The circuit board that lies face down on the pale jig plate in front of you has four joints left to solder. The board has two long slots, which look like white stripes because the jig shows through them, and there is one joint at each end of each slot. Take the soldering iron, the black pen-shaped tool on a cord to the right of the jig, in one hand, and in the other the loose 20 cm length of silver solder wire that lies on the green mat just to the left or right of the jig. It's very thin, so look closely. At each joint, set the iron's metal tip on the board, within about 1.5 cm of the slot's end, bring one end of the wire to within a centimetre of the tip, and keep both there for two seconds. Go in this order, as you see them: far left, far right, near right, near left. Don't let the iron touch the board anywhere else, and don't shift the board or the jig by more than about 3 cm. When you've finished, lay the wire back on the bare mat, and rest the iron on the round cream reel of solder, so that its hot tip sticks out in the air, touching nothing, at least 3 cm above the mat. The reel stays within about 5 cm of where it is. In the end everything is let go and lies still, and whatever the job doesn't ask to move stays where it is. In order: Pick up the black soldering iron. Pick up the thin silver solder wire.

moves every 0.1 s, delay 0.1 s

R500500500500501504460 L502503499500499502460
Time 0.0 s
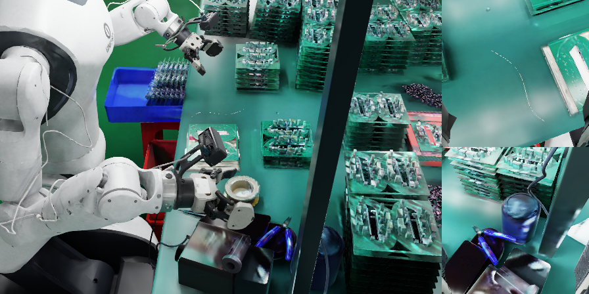C540 R517670418595523522523498403121e398698428 L497699585577557471465500406120e376687587

R499500501500501509460 L503507499501498505460
R499496503499501513460 L506511497502497508460
R499496503498502516471 L507514496502496509460
R499495505498502517483 L507515495502496510460
R499495505498502517493e521474451 L506517496502496510460
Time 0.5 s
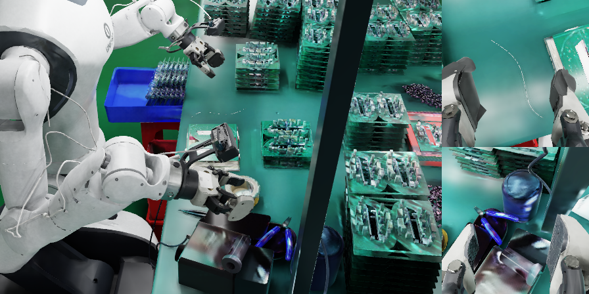C540 R515671419588544518519502402064e405694419 L499705584571567477471498404055e382689589

R500495505498502517500e517464441 L507517496502496509475e516499516
R498500503496502519500 L506519495502495510488e516497520
R498500505496502519500 L503522496503496511500
R497501503495503519500e511426440 L503522495502496510500
R497502502495503519500 L503522496502496510500
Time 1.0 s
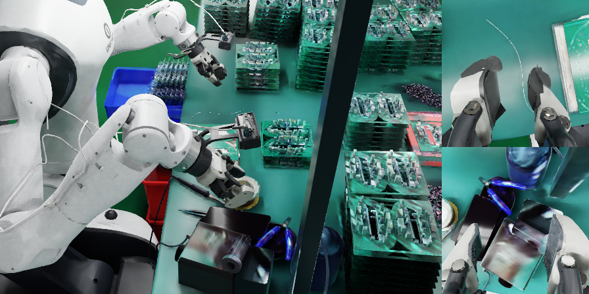C540 R514671423569571514513506401060e414673393 L501715583559580486480497402022e390689594

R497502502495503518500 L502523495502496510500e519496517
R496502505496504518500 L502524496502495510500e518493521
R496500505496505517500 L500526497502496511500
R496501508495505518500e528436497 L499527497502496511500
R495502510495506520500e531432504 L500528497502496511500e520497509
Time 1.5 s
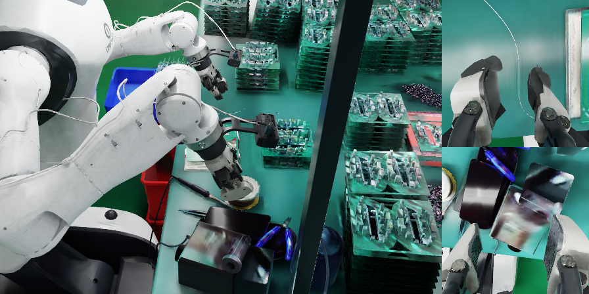C540 R511673427545589507507505400060e424642381 L501728582544590493490497401022e399689599

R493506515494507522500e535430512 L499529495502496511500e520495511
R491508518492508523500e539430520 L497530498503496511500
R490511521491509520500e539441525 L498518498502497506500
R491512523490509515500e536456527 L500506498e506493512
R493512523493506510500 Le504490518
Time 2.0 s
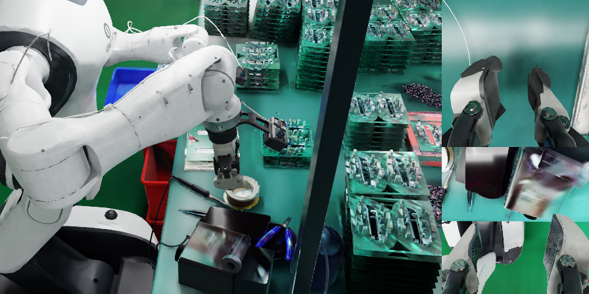C540 R506679438514599497496498400060e439619387 L500740580530595498497499400022e406688601

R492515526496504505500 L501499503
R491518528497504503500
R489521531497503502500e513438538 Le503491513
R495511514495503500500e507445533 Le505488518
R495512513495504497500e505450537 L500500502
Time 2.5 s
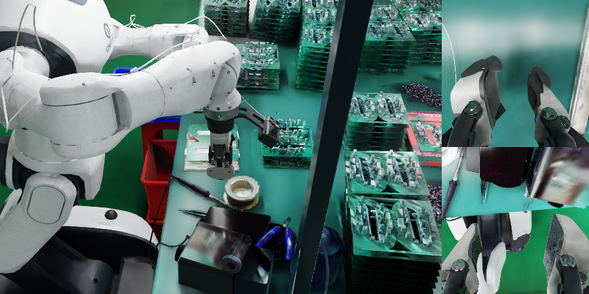C540 R502687453506600493491493401060e449605399 L500739580530595498497499400022e408685607

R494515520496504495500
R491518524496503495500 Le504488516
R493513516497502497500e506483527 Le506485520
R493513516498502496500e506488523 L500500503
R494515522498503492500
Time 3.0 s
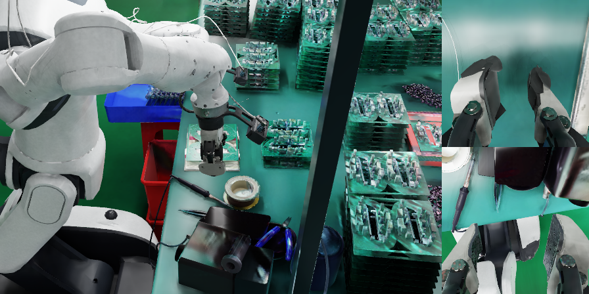C540 R499694463512599488483490402060e453591415 L500739580530595499497499400022e409681612

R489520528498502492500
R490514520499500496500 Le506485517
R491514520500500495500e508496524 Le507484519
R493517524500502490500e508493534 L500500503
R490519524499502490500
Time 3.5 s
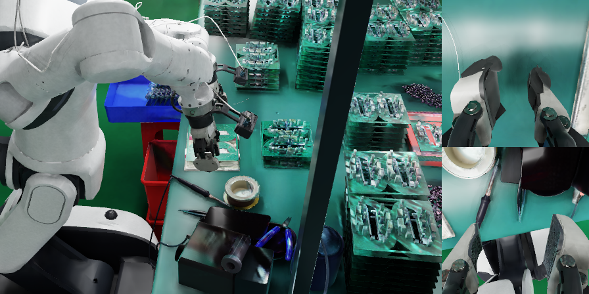C540 R496702475525596487477493403060e457590425 L500739580531595499497500400022e411677616

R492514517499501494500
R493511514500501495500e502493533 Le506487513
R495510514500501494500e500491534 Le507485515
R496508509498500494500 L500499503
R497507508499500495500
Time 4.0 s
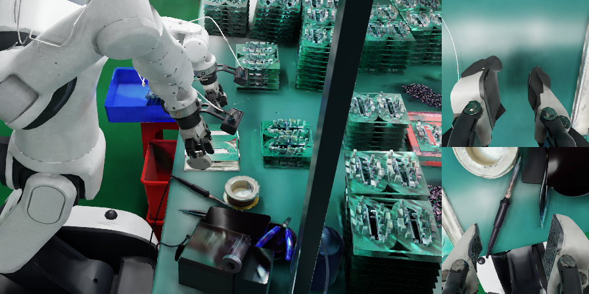C540 R493708484537592486473496404060e460589440 L500739580530595499497500400022e412674619

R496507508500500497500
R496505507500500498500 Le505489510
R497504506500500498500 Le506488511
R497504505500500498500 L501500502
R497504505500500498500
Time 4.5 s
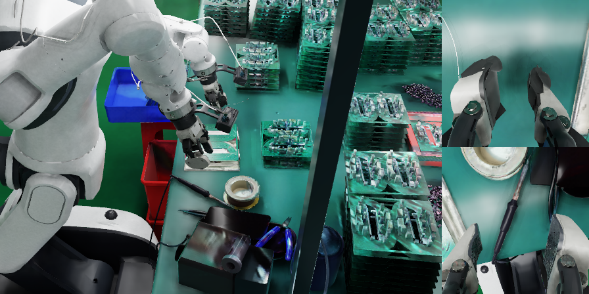C540 R492710487542590485472498404060e461590446 L500739580530595499497500400022e414672621

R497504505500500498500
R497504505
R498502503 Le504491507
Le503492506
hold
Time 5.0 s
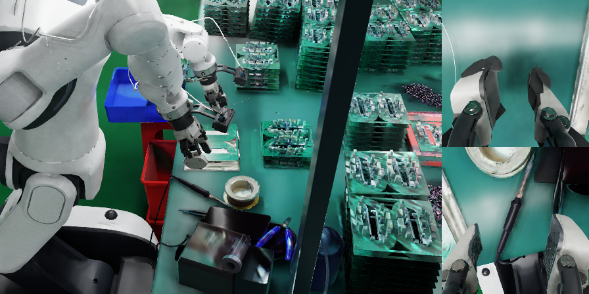C540 R491712488544589485472498404060e462591449 L500740580530595498497499400022e414671622

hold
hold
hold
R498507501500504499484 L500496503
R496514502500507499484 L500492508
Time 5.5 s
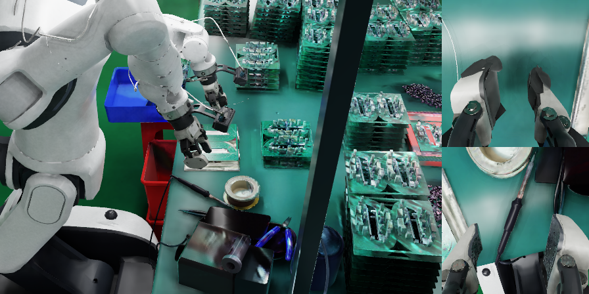C540 R492712489544588485471498404057e463592449 L500740580530595498497499400022e415670623

R492526504500510500490 L502491516500502500500
R491533504500513500500 L503494521
R491534503499512500500 L504498523500502499500
R493529502499509500500e512534507 L503500520e498487510
R495524502500507500500e511531500 L501502517501501500500e500488508
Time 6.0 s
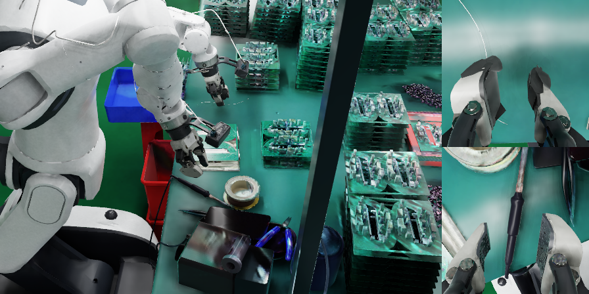C540 R489724490542588477453499412045e467602458 L501737588531595496494498400022e413666626

R495515502501504501500 L501501510
R497512501500503501500 L501503506
R499511500 L501504505
R499512500500502500500e505519496 L500504506
R499510500500502499500e505519493 L500504505
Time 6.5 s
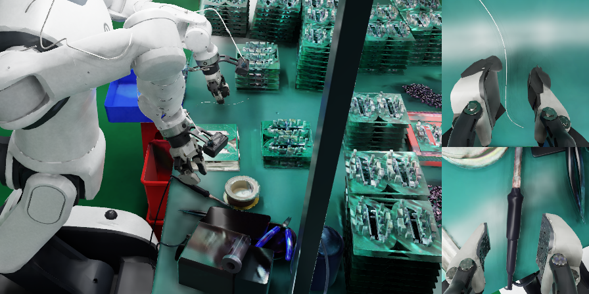C540 R487732491540588474447499415045e470612458 L502738592531595497493499400022e413663628

R498509500500503500500 L500503505500501500500
R498507501 L500502504
R500506501 L500502504
R499507500500501500500 L500502504
R500507499e503513495 L500502504
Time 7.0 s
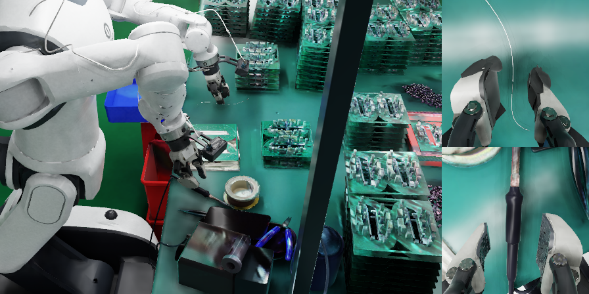C540 R487735491539588473445499417045e471617457 L502740594531595497492499400022e413663628

R500504499e503512493 L500501503
R499502500
hold
hold
hold
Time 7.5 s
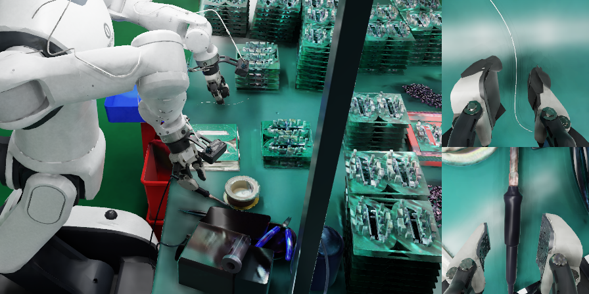C540 R487737491539588472444499417045e472620456 L501740595531595497492499400022e412663628

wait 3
R501502500500501500489 L500501500
R501505500500501500489 L500502500
R500506500500501500493 L500503499
R499505500 L500503499
R500505501 L500503498499499501500
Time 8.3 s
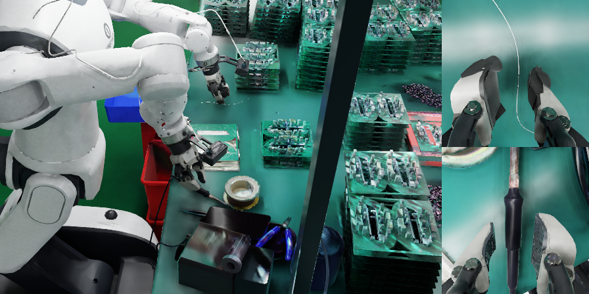C540 R487738491539588472443499418034e472622456 L502741595531595497492499400022e412663628

R500506501e501511496 L500503498
R500507501e501512495 L500503497
R499507500500500501494 L499503497500500500492
R500506501500500500494 L500503498500500500492
R500505500 L500504498500500500494
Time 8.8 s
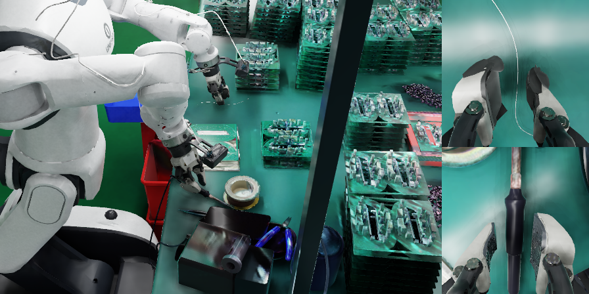C540 R487741491539588472444499417031e472625455 L502742595530595497493499400018e413664628

R499504500 L500504498
R499503500 L500503498
R499503501 L500503498
R499503500e501507496 L500504498
R499503500e501507495 L500504498
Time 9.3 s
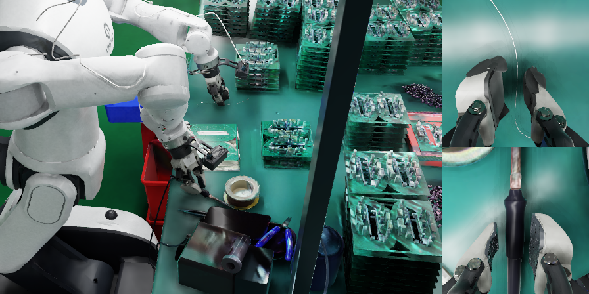C540 R487742492539588472444499417029e472627455 L501743595530595497493499400014e413664627

R499503500 L500504499
R500500500 L500500500
L500500500
R499499500
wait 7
L500501500
L500502500
L500503500
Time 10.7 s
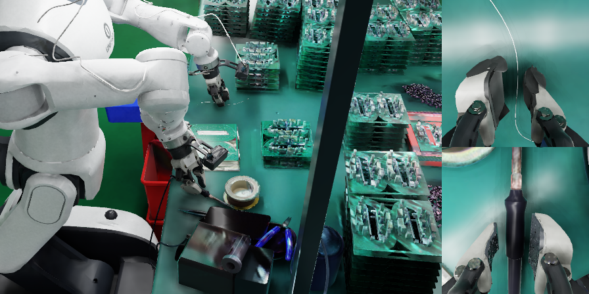C540 R487742492539588472443499418029e472628454 L502744595530595497493499400014e413664627

L500503499
L500500500
hold
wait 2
R500500500500500499472 L500501500500500500494
R500500500500500499472 L500502500500500500494
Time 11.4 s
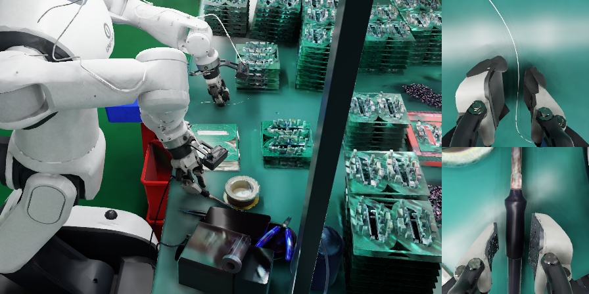C540 R487742492539588472443499418023e472628454 L502744595530595497493499400013e413665627

R501500500500500500484 L500502500500500500488
R501500500499500500484 L500501499500500500492
R501500500500500500484
hold
hold
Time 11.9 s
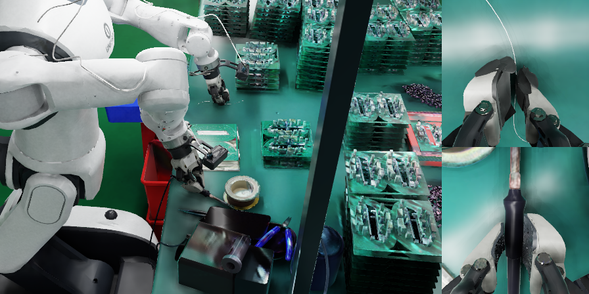C540 R487742492539587472443499418017e472628454 L502744596530595497493499400001e413665627

L500488499
L500475499
R495495502 L502463500
R489489505 L501461498499501500499
R488486507 L501462497
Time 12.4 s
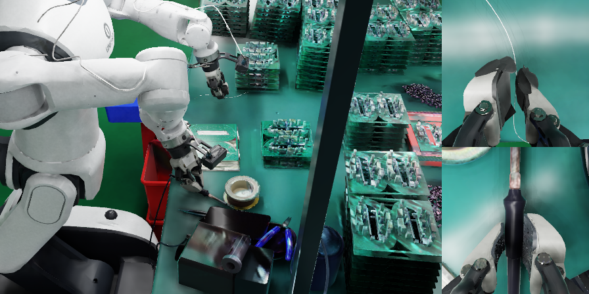C540 R486741492539588472443499418017e472627454 L501735594529596496493498400001e413661629

R489478509500498500490 L499473488496504501499
R490469510501497500490 L496483477492507503499
R492467512501497500490 L494490475491506504499
R497474516504493503490 L494492472490507504499e507497501
R501480521506489505490 L492495467489508505499e509498500
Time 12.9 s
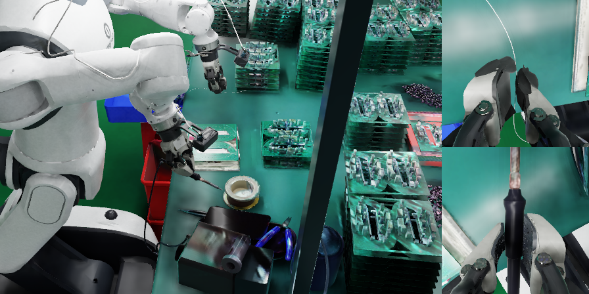C540 R481729497539589475447499415017e472620454 L498726584522596482485485402001e414659630

R503487515505492503490 L495497480493506504499
R503490516505492503490 L494498478492506504499
R502492519506489505490 L491499470490507505499
R503493515505492503490 L493499475492506504499e509499499
R503494514505492504490 L494499476492506504499e511498499
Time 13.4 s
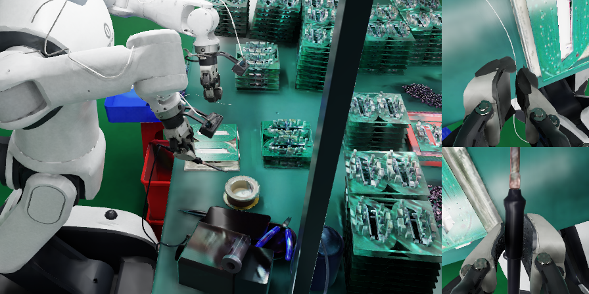C540 R481724506535593490463504407017e472615449 L493724570511593464475467409001e418661628

R503494518506489505490 L493500473491507505499
R505495514505492503490 L494501477492506504499
R504497514505492504490e498492499 L494504476492506504499
R503497518506490506490e498490501 L492507472490507505499e512506492
R507495513504492503490 L493507475491506505499e512501495
